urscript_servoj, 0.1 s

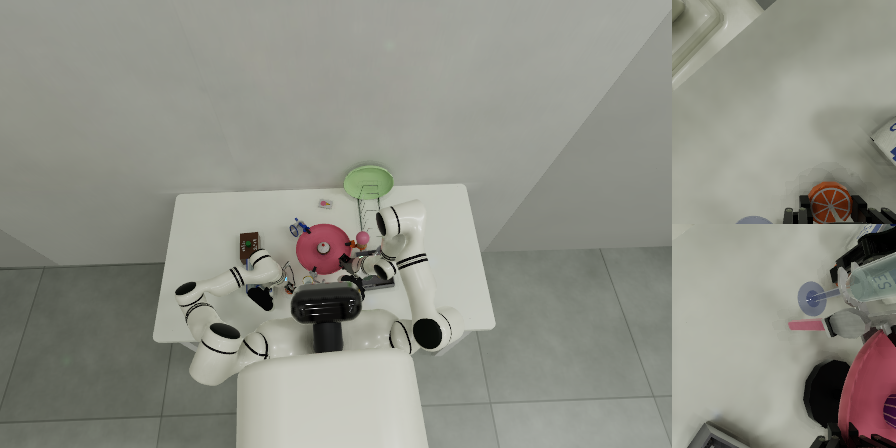R joints 107 89 -43 111 -23 -37 -98, 334 -68 115, 37 35 -86, 64 57 51, 6. L joints -41 -97 -43 -90 -50 72 -19, 297 127 42, 11 -13 -99, 68 73 -2, 38. Camera -187 -10 1438, 46 -3 -89, -9 -100 -1
servoj([1.8737, 1.5619, -0.7440, 1.9445, -0.3971, -0.6454, -1.7069]) # right
rq_move(231) # right
servoj([-0.7097, -1.6878, -0.7566, -1.5726, -0.8700, 1.2521, -0.3324]) # left
rq_move(112) # left

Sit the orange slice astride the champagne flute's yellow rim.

rq_move(255) # right
servoj([-0.6968, -1.6297, -0.8415, -1.6074, -1.0169, 1.2901, -0.3217]) # left
rq_move(119) # left
